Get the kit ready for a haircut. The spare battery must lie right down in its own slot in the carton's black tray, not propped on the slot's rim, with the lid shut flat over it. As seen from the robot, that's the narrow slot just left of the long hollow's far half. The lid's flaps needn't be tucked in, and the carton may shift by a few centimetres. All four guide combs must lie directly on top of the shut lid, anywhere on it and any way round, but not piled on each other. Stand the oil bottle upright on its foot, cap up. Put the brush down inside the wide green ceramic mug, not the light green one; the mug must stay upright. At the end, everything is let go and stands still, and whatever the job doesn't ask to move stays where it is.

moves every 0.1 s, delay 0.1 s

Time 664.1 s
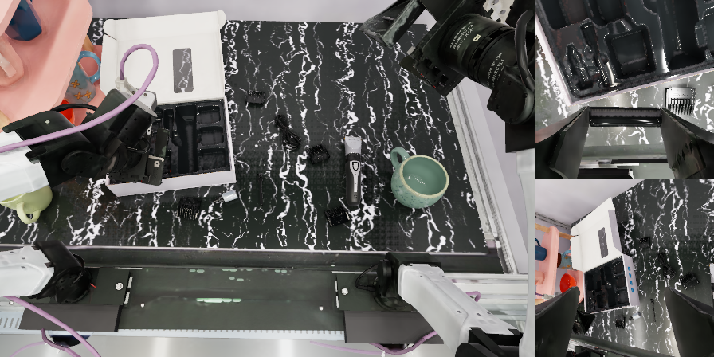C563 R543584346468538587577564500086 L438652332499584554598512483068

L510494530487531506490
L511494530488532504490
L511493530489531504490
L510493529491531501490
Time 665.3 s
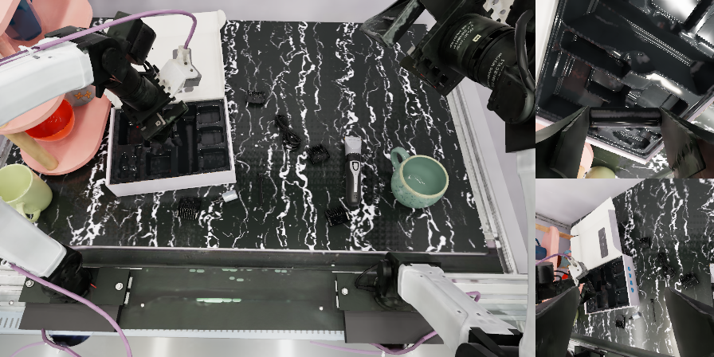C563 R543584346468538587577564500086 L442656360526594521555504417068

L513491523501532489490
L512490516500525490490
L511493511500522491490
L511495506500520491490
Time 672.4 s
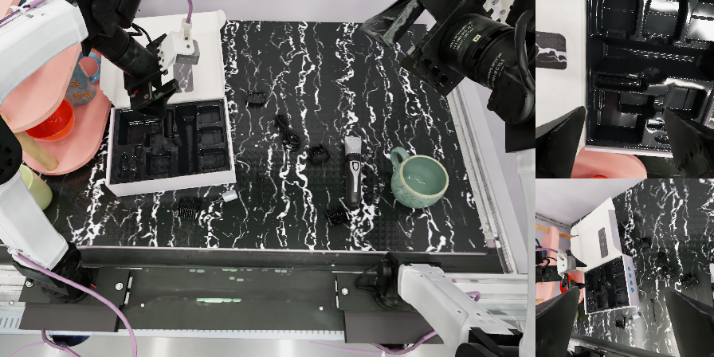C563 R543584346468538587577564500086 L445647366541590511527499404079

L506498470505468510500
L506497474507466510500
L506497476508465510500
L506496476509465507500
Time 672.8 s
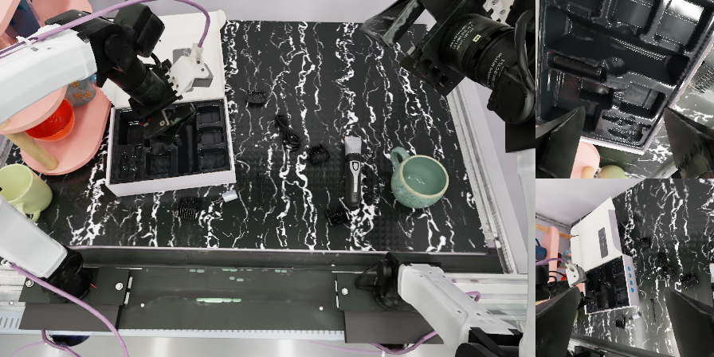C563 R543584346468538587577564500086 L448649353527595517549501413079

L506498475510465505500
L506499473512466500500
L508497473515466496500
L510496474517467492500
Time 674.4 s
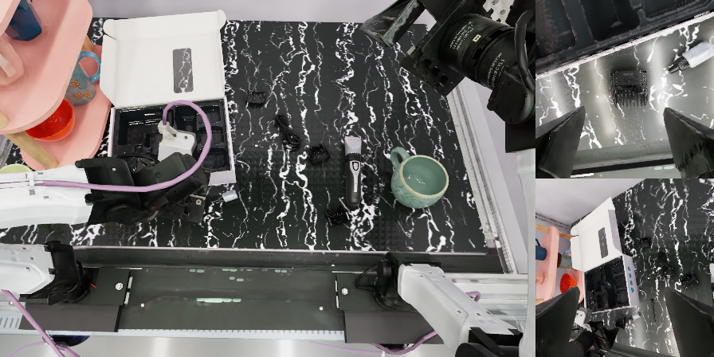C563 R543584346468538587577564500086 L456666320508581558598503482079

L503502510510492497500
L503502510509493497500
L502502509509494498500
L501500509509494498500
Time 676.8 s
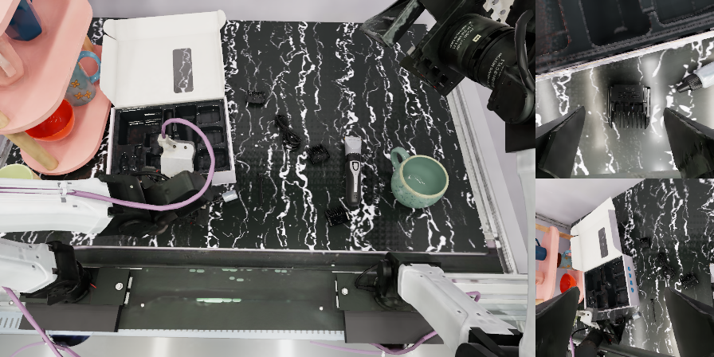C563 R543584346468538587577564500086 L456675322504576565599503490079

L504500511508497497500
L502502509507497498500
L501503508506497499500
L501503507506497500500
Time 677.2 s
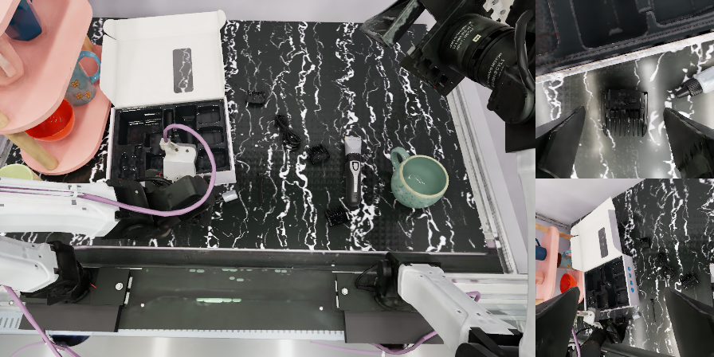C563 R543584346468538587577564500086 L457677323506574567600501490079

L500501507506497500500
L499498507506497499500
L499496506506497500460
L498496505505498500460
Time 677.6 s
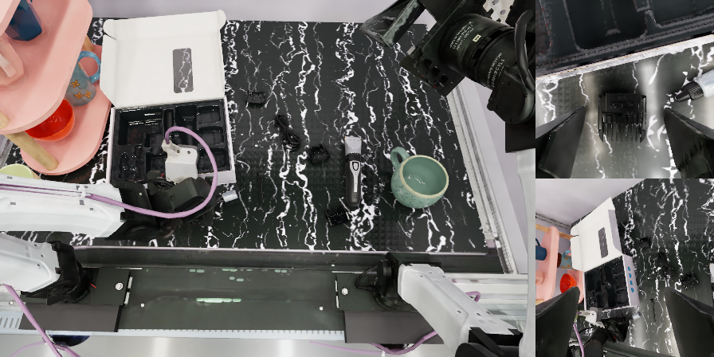C563 R543584346468538587577564500086 L458679324506574567600501491074

L497496505505498501460
L497496505505498501460
L497496505505498501460
L497496505505498501460
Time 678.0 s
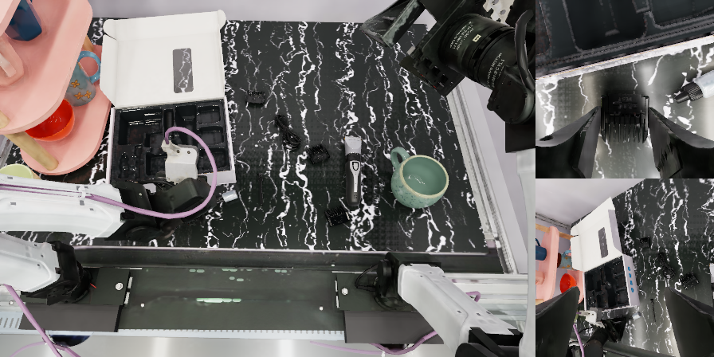C563 R543584346468538587577564500086 L458679324506574568600500491046

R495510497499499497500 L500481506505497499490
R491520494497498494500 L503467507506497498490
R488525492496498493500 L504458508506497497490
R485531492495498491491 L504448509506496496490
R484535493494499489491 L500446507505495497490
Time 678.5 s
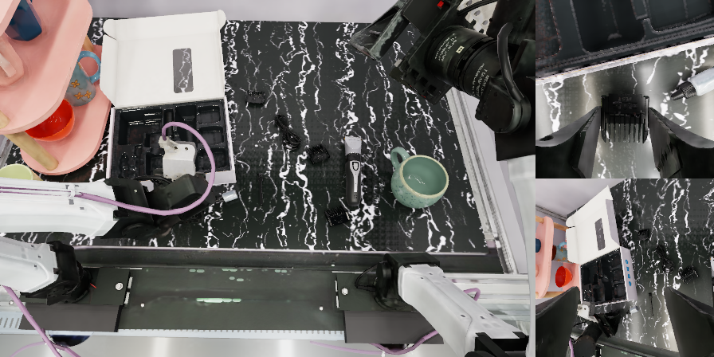C563 R539589344467542585578562500085 L459674324507573568600499491046

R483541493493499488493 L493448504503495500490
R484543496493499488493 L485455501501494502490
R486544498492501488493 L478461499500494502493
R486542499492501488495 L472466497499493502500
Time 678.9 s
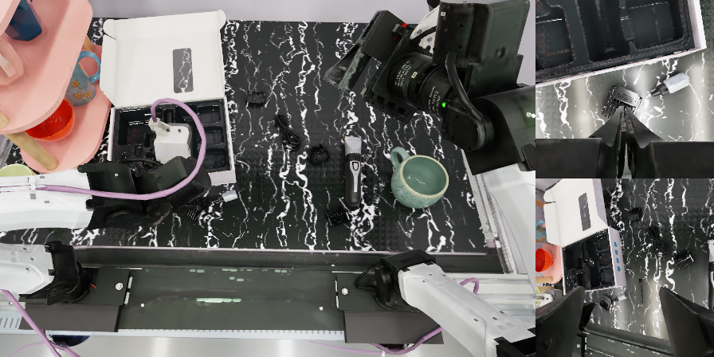C563 R532602341466552578584554500074 L460661324508572569600495493000

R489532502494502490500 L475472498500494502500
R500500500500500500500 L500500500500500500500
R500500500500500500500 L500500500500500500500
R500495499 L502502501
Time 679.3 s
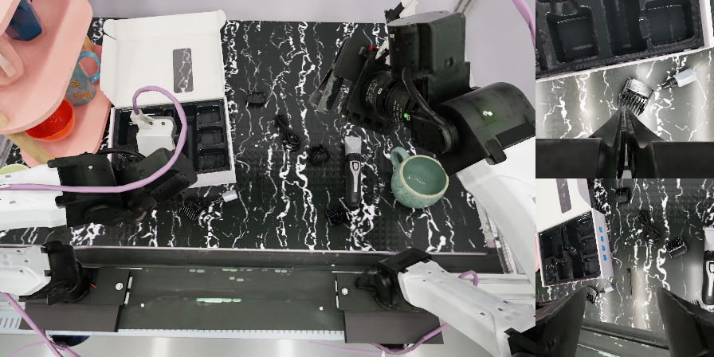C563 R528610340469560574589546499071 L455656323506574567600497495000

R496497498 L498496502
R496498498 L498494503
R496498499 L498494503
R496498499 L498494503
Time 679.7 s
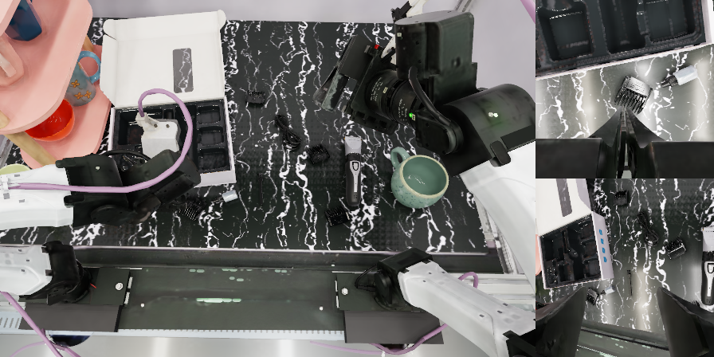C563 R529610340469559575588547499071 L456657322506575566600497495000

R496498499 L498495503
R497498499 L498495503
R497498499 L498497502
R497498499 L499500501500500501500
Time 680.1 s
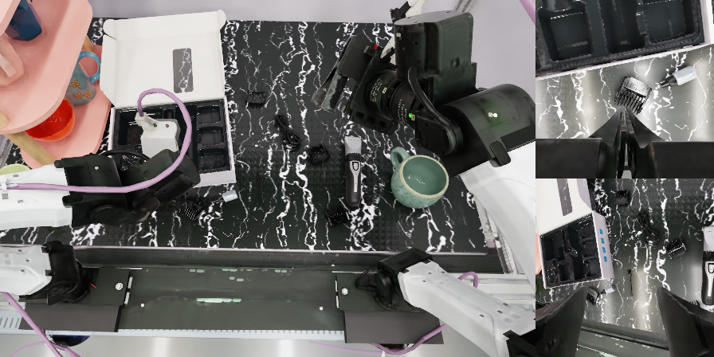C563 R528610340469559574588547499071 L456657323506575566600496495000

R498498499 L500501500
R498498499
R498498500
R498498500 L498500502
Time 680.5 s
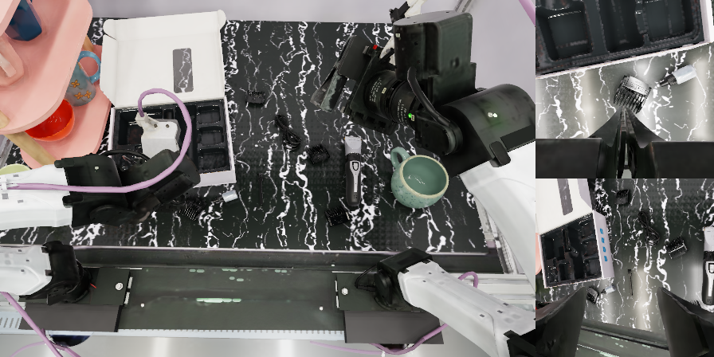C563 R528610340469559574588547500071 L456658322507575566600496494000

R498498500 L498500502
R498498500 L498500502
R498498500 L499500501
R499498500 L498500502
R499498500 L498500502
R500498500 L498500502
R500498500
R500498501
R500498500 L499500502
R500498500 L499500502
R500498500 L499500502
R500498501 L499499501
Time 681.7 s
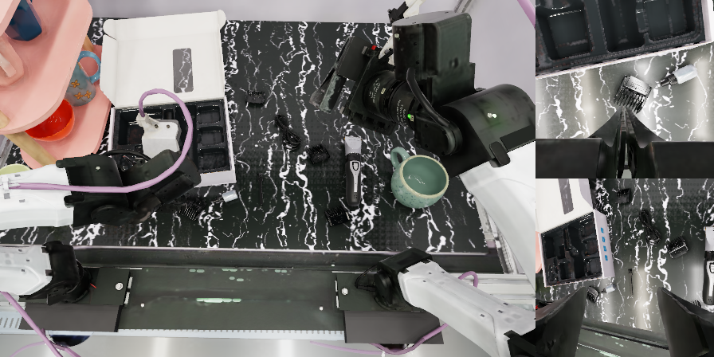C563 R528610339468559574588547500071 L456658322506575566600497494000

R500498501 L500503502501505500540
R500498501 L502507502501510500540
R500498501 L506512503501517500540
R500498501 L512513504502522500539
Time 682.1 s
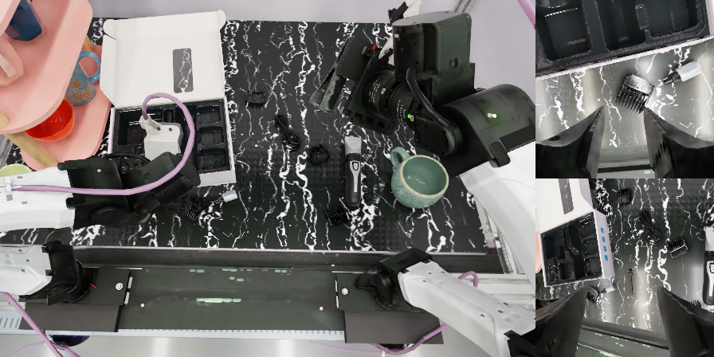C563 R528610339468559574588547500071 L455661322508576564599499488041

R500498501 L517513506503526499535
R500498500 L520515506503529499521
R500498500 L519514505503527499500
R500498500 L519512505502524499500
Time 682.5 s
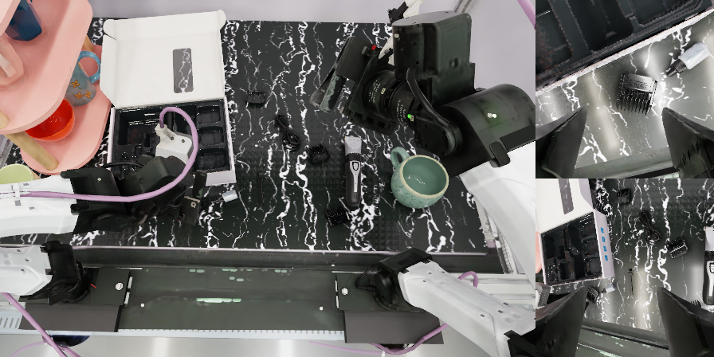C563 R528610339468559574588547500071 L456667322519577561595501469076

R500498500 L517513505502517499500
R500498500 L513516504502511498500
R500498501 L509518504502507498500
R500498501 L507518504503504497500
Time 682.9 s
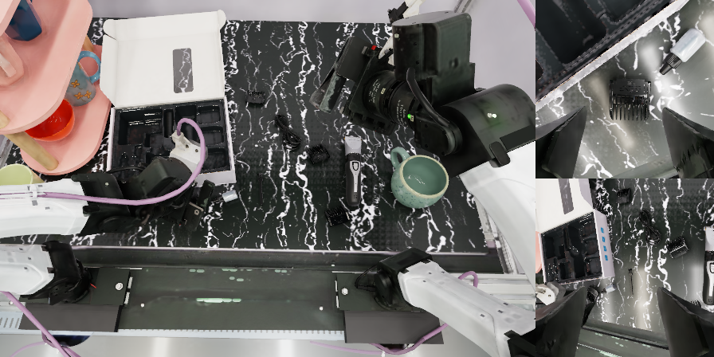C563 R528610339468559574588547500071 L458673321526578556589503455076

R500498501 L509512505503502496500
R500498501 L509508506503501495500
R500498500 L509505506503501495500
L508505505503501495500
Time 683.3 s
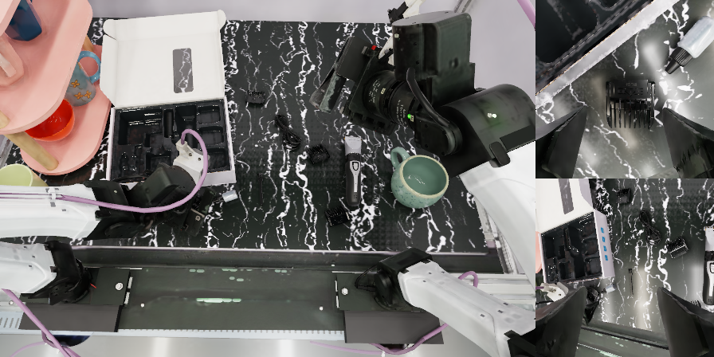C563 R528610339468559574588547500071 L458679321527578556588503453076

L505508503502501497500
L502511502
L499511500
L496510498
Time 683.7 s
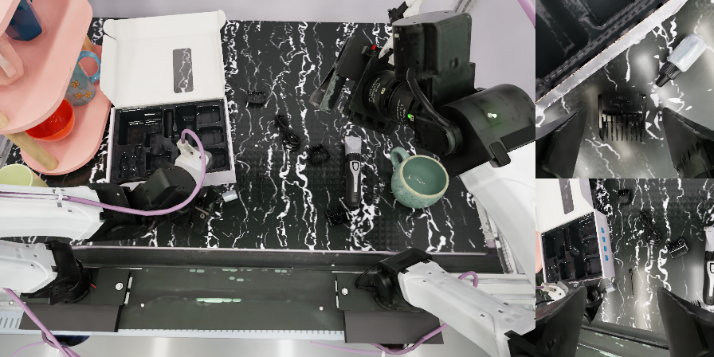C563 R528609339468559574588547500071 L462679323532574559588499453076

L493511495498501503500
L492511494497501504460
L492511494497501504460
L492511494496501504460
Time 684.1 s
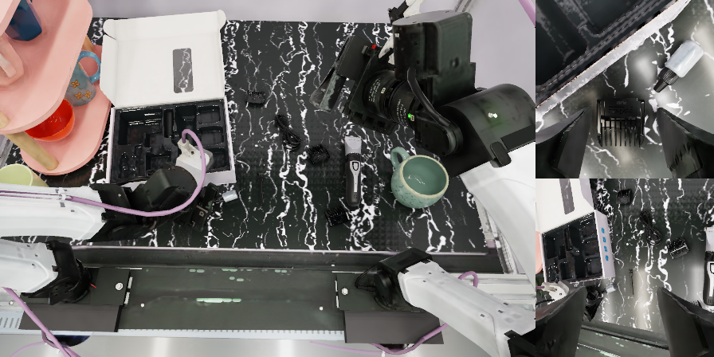C563 R528609339468559574588547500071 L462679324532573560588499453056

L491511493496501504460
L491511493496501504460
L491511493496501504460
L493505494497501503490
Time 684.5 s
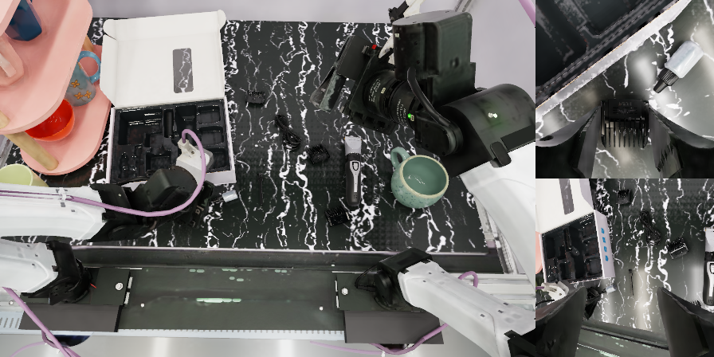C563 R528609340468559574588547500071 L462679324533573560588499453046

L494500495497500503490
L494500495497500503490
L494500495497500503490
L495500495497500503490
L496500496498500502490
L496500496
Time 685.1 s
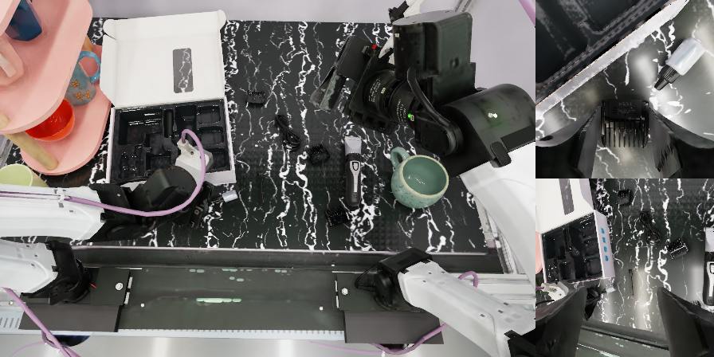C563 R528609340468559574588547500071 L462679324532574559588499453046

L496500496
L496500497
L496500497
L497500497
L497500497
L497500497
L497500497
L497500497
L497500497
L498500497
L499500498
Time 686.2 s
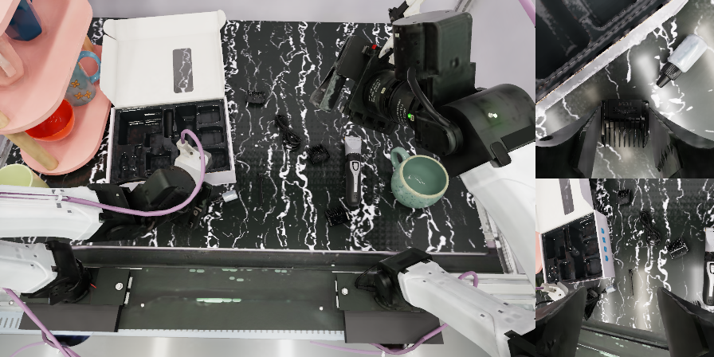C563 R528609340468559574588547500071 L461679323531574559588500453046

hold
hold
R494514500497500497500 L498489500499498500490
R488528499494499494500 L495478500499496500490
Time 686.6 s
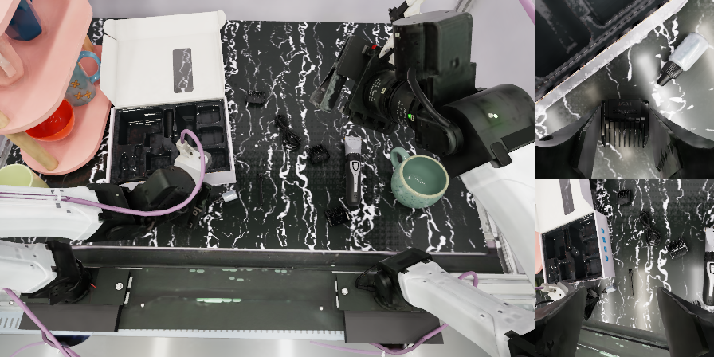C563 R528609339468559574588547500071 L461679323531575559588500453046

R488530499494500494500 L496476500500496499490
R487542498492500491491 L494468503501493497490
R488548497491501489491 L490464505503491496490
R485551496491500488493 L485462505503489496490
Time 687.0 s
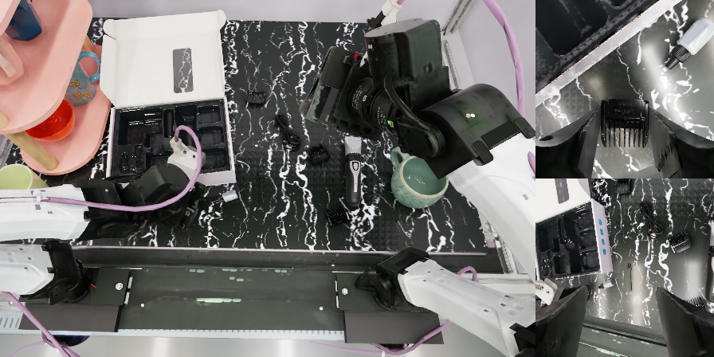C563 R523615338469563571590543502066 L456675320526578556589502455046

R484553496491500487493 L476463503503487496490
R484553496492500487494 L468466502503486497490
R484552495492500486500 L462470499502485498490
R491541497494501489500 L472477501502488499490
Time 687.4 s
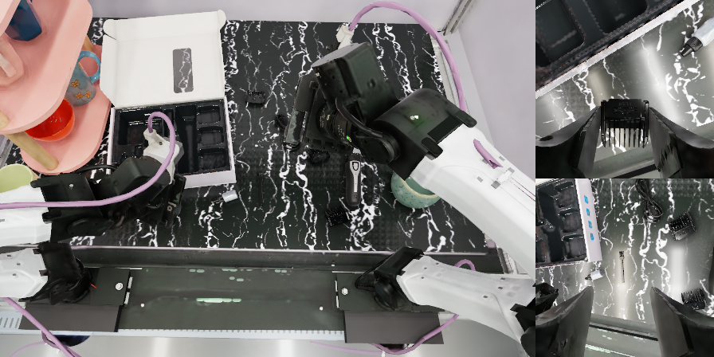C563 R516627335473572564595532503057 L448666319522579558593500464046

R491541497494501489494 L473478500501488499490
R491543496494501489494 L471478499501488499490
R486550493493500487495 L465474498501487497490
R492543493493500489500 L476476501503490496490
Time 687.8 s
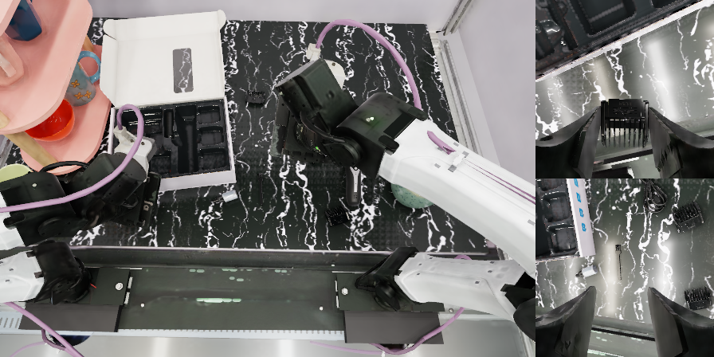C563 R510636334478577560597524504051 L437663316514581557597502475046

R492542494494501489494 L476476500503491496490
R492539495495501490494 L474478498501492498490
R486545494494499488500 L467477497500490499490
R491539495494500489500 L475478500502493499490
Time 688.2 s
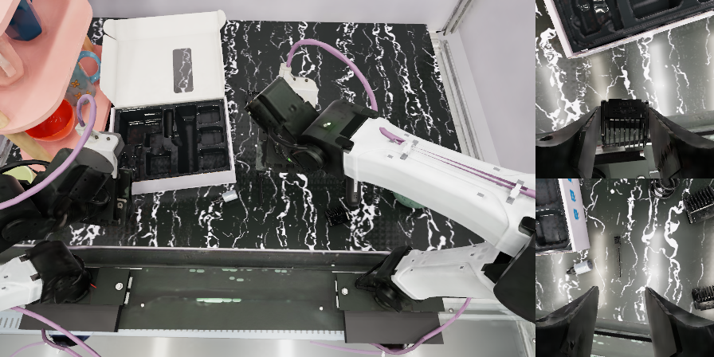C563 R503647332484583554599515506045 L425657314506582557599500489046

R494538496495500490495 L476477499502494499490
R494536497496500491495 L474477498502495499490
R492540497495499491500 L467476497501493499490
R495535496496500491500 L476477501504495499490
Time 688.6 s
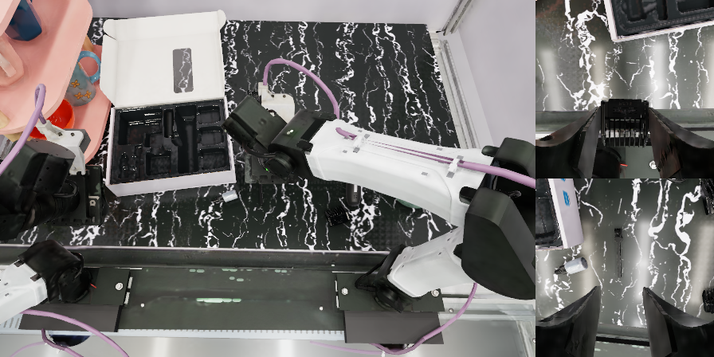C563 R500656330489587549599508507041 L416653311501583556600499500046

R499530498497500493500 L479478501503499500490
R501523499498500495500 L482480502503502500490
R502522500498500495500 L477478504504499499490
R504524498498500494500 L478477506505500500490
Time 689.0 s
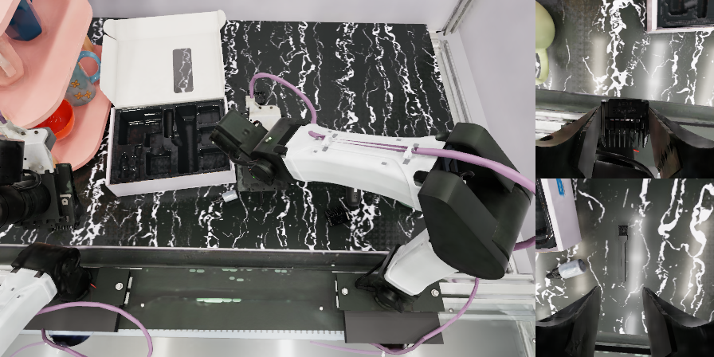C563 R497664330492588546600505508041 L406650308494585553599499513046

R506522497498500494500 L489480509506506501490
R507516496498500495500 L493482510506508502490
R509513497498501496500 L493484512506508502490
R511512496498501495500 L490484512506504502490
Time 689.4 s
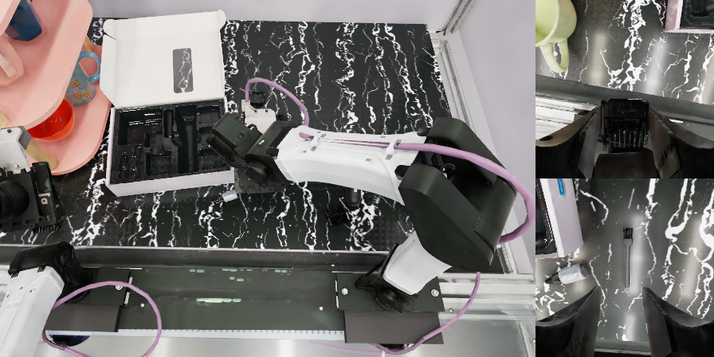C563 R496666330492589546600504509041 L402647306492585552599498517046

R512512496498501495500 L488484513507503502490
R512512495498501495500 L490484513507504503490
R512512495498501495500 L490485513507504503490
R512512495498501495500 L489484513507503503490
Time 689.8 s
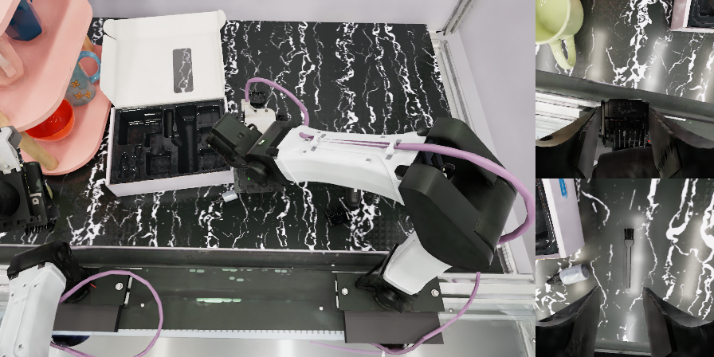C563 R495666330492589546600504509041 L399646305492586551598498519046

R513513495498501494500 L490485514507503503490
R513513495498501494500 L492486514507503503490
R512512495498501495500 L494487515507504503490
R512512495498501495500 L494488514507504503490
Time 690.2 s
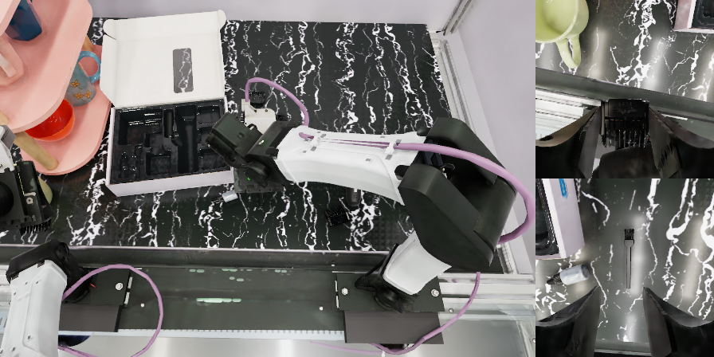C563 R495666330492588546600504509041 L398645305492586551598498520046

R512512495498501495500 L494487514507503504490
R512512495498501495500 L494488514507502504490
R512511495498501495500 L494488515507502504490
R511510496498501495500 L493488515507502504490
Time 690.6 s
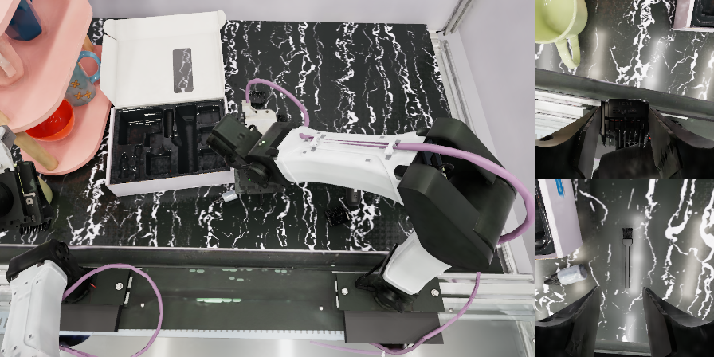C563 R496667330493589545600504508041 L398645305492586551598497519046

R508507498499500496500 L493488514507502504490
R508507498499500496500 L494488514507502504490
R508507498499500496500 L494488515507502504490
R508507497499500496500 L493488515507502504490
R508507497499500496500 L493488514507502504490
R508506497499500496500 L493488514507501504490
R507505498499500497500 L493488514507501504490
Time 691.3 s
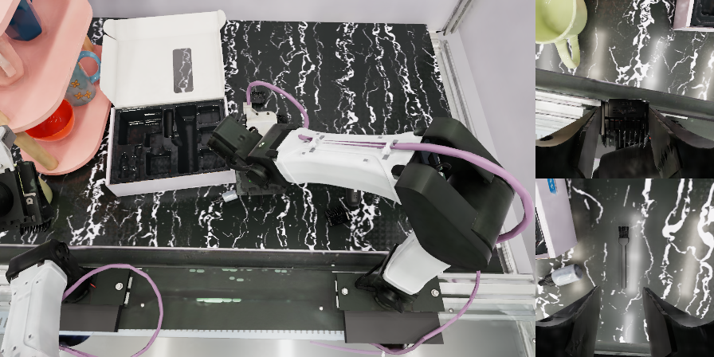C563 R497668330494589545600502508041 L398645305493586551598497519046

R506505498499500497500 L493488514507502504490
R506505497499500497500 L493488514507501504490
R506505497499500497500 L493488514507501504490
R506505498499500497500 L493488514507502504490
R506505498499500497500 L493488514507501504490
R506505498499500497500 L493488514507501504490
R506505498499500497500 L493488514507502504490
R506504498499500497500 L493488514507501504490
R506504498 L493488514507501504490
R505503498 L493488514507502504490
R505502498 L493488514507501504490
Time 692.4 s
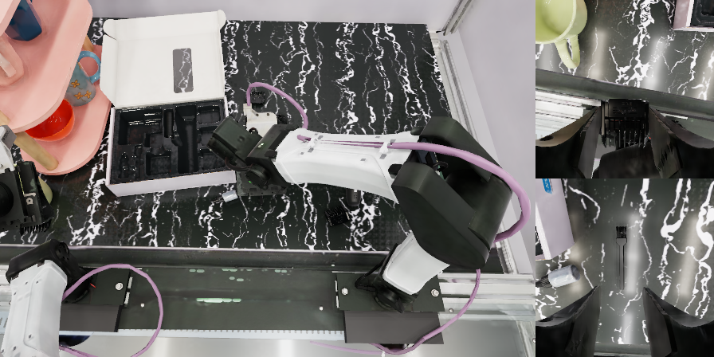C563 R498669330495589545600501508041 L398645305493586551598497519046

R505502498 L493488514507501504490
R505502497 L493488514507502504490
R505502498 L493488514507501504490
R504502498 L493488514507501504490
R504502498 L493488514507502504490
R504502498 L493488514507501504490
R504502498 L493488514507501504490
R504502498 L493488514507502504490
R504502498 L493488514507501504490
R504502498 L493487514507501504490
R503501498 L493488514507502504490
R503501498 L493488514507501504490
R502501498 L493488514507501504490
R501500499 L493488514507502504490
L493488514507501504490
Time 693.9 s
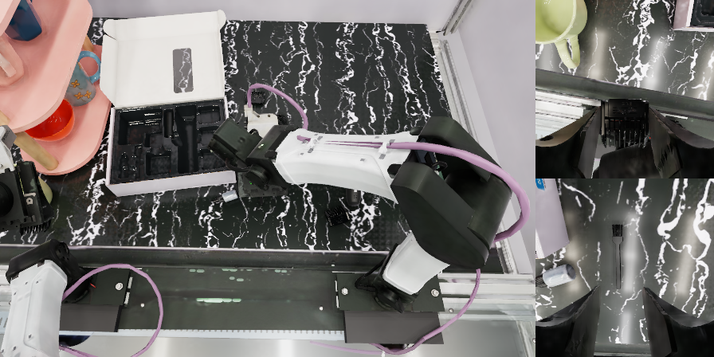C563 R498669329497589545600500508041 L398645305493586551598497519046

L493488514507501504490
L493488514507502504490
L493488514507501504490
L493488514507501504490
L493488514507502504490
L493488514507501504490
L493488514507501504490
L493488514507502504490
L493488514507501504490
L493488514507501504490
L493488514507502504490
R496506501 L493488514507501504490
R494513502500501501500 L493488514507501504490
R493519502 L493488514507502504490
R492522503500503502500 L493488514507501504490
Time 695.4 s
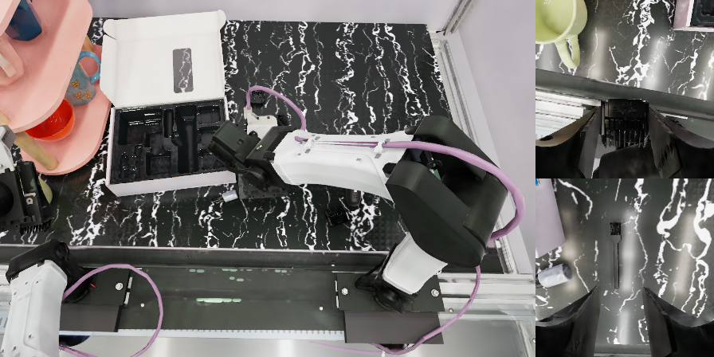C563 R498671329498590544600498508041 L398645305493586551598497519046

R493519503501503503500 L493488514507501504490
R494515503501502503500 L493488514507502504490
R495512503502502503500 L493488514507501504490
R495510503502501503500 L493488514507501504490
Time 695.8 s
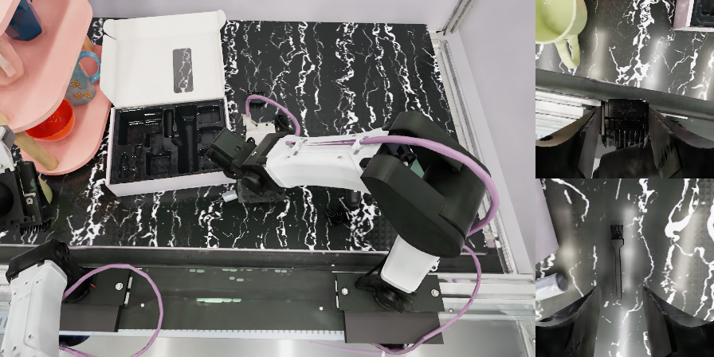C563 R498677329499590543600498507041 L398645305493586551598497519046

R496511503502501503500 L493488514507502504490
R497512502 L493488514507501504490
R497512502 L493488514507501504490
R497512502 L493488514507502504490
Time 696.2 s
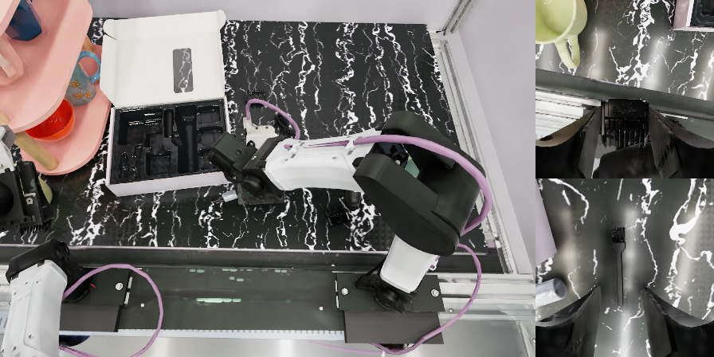C563 R497679329498590544600499506041 L398645305493586551598497519046

R499512501500501501487 L493488514507501504490
R500512500499501501488 L493488514507501504490
R502512498499501500491 L493488514507502504490
R503512497 L493488514507501504490
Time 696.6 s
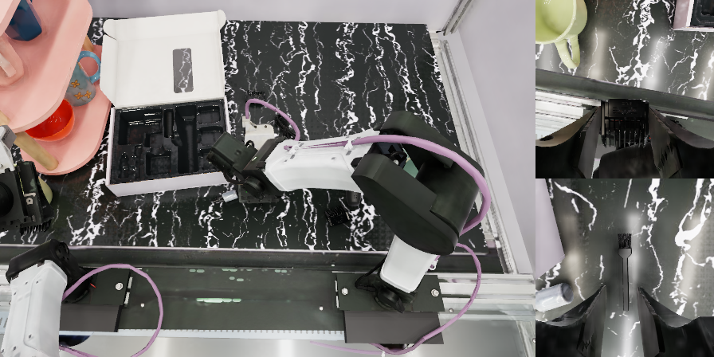C563 R496679330497589546600500506029 L398645305493586551598497519046

R503512497 L493488514507501504490
R503512497 L493488514507501504490
R503512497498501500471 L493488514507501504490
R503512497498501500471 L493488514507501504490
R503512496497501500482 L493488514507501503490
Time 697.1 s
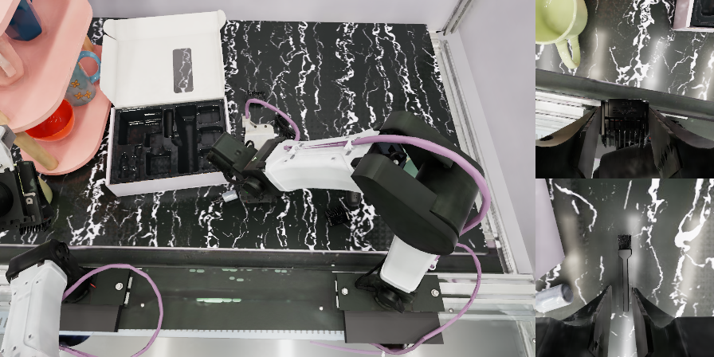C563 R496679331497588547600500506011 L398645305492586551598498519046

R501512496497500500500 L494490514507501503490
R501512496497500500500 L494490514507501503490
R501512496497500500500 L494490514506502503490
R500493498497500502496 L494490513506501503490
R499474500497500504496 L494490513506501503490
R511462500495499504496 L494490513507501503490
R521449499493499505496 L494490513507501503490
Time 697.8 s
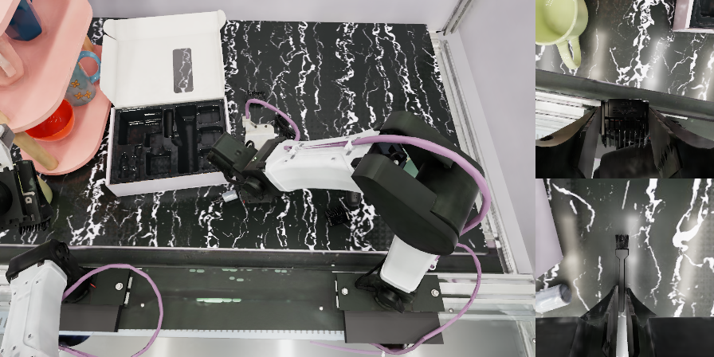C563 R498678329499590544600498506005 L398644305492586551598498519046

R530450500492499505496 L494490513507501503490
R536458498492498503496 L494490513507502503490
R540472493490497501496 L495490513507502503490
R531483490490496500496 L495491512506502503490
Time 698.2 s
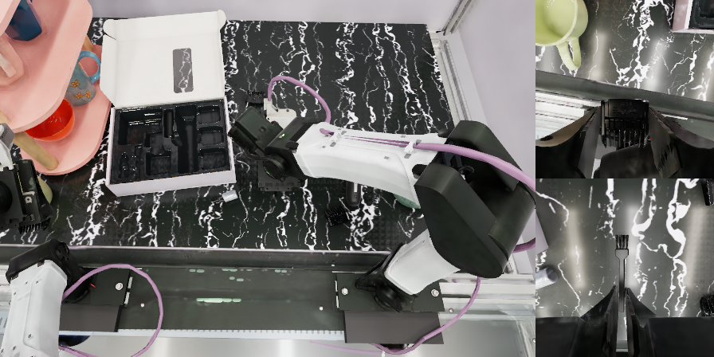C563 R507667331497591541600502502005 L398644306492585552598498518046

R533484490490496500496 L495492511505501503490
R536483489490495500496 L495493511505501503490
R542480490490496501496 L495493510505501503490
R545475493491496502496 L495493510505501503490
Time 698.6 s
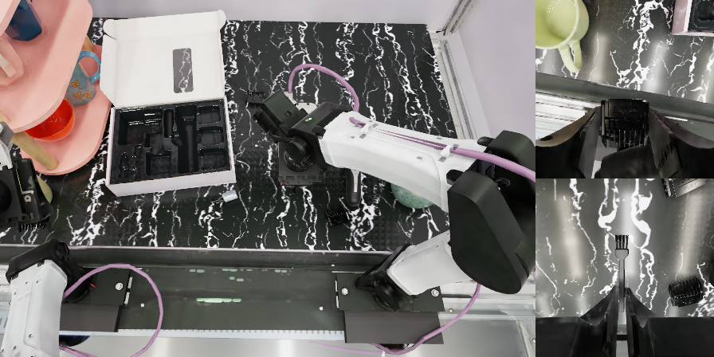C563 R517663330498594534600501501005 L397644306492585553598498518046

R543474494492495502496 L495493509504501503490
R541474494492495503496 L495493509504501502490
R539474494491494503496 L495493509504501502490
R538471495492494503496 L495493509504501502490
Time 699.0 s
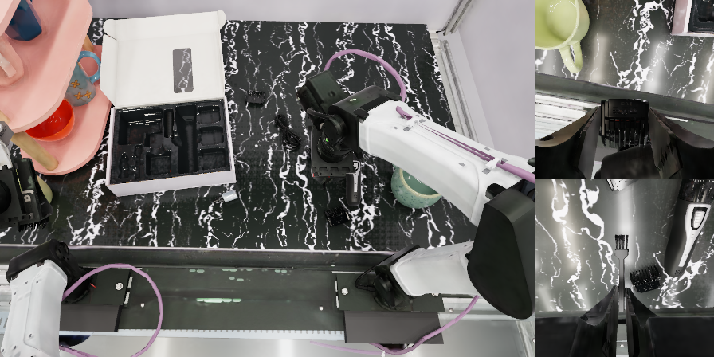C563 R532658330500597526600501498005 L397644306492585553598498518046

R538469497493494503496 L496494509504501502490
R524475496496493504496 L496494509504501502490
R526477495495494504496 L496494508504501502490
R528477495493494504496 L497495507504501502490
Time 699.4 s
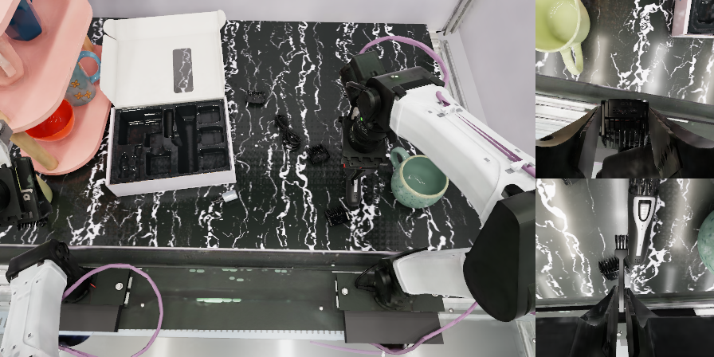C563 R544653329501598518600500497005 L397643307492584553598498518046

R535475497492495504496 L497495507504501502490
R539473499493496503496 L497496507503500502490
R538476496492494503496 L497496507503500502490
R538476494491494503496 L497496506503500502490
